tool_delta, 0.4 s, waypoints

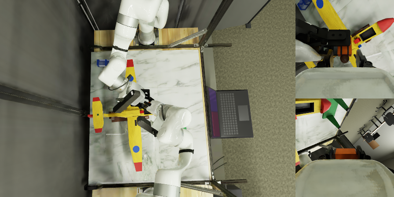R 11 1004 142, 75 47 -46, 65 -62 43, 54. L 14 976 121, -41 88 24, 75 47 -46, 46. Camera 1284, 0 98 17, 100 0 0

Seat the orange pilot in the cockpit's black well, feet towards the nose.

R500500500500500500459 L499500501500500500455
